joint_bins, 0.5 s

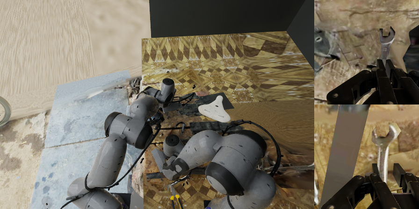R joints 47 10 -1 -157 1 167 107, 272 -26 13, 0 0 -100, 90 45 -1, 32. L joints -28 50 4 -84 -3 133 -44, 649 0 13, 0 1 -100, -34 94 1, 10. Camera -86 19 1214, 55 4 -83, 4 -100 -2

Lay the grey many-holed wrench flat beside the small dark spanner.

118 88 122 115 124 101 151 98 127 121 128 126 128 123 128 0
